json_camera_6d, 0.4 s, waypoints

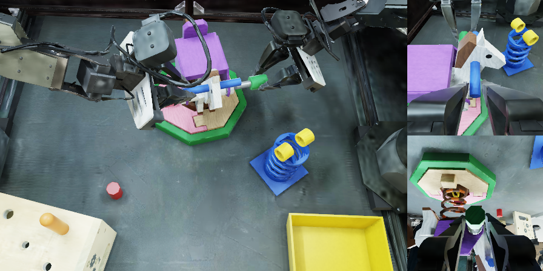R 113 -110 685, -70 44 56, 26 89 -38, 26. L -28 -78 592, 77 3 64, 25 91 -34, 13. Camera 699, 5 -44 -90
{"right": {"position": [0.113, -0.110, 0.685], "rotation": [0.662, 0.125, 0.740, 0.257, 0.889, -0.379], "gripper": 0.026}, "left": {"position": [-0.028, -0.078, 0.592], "rotation": [0.594, -0.418, -0.687, 0.247, 0.908, -0.339], "gripper": 0.013}}

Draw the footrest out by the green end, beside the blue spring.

{"right": {"position": [0.174, -0.120, 0.694], "rotation": [0.665, 0.127, 0.736, 0.259, 0.885, -0.386], "gripper": 0.000}, "left": {"position": [-0.028, -0.078, 0.592], "rotation": [0.594, -0.419, -0.687, 0.247, 0.908, -0.339], "gripper": 0.000}}
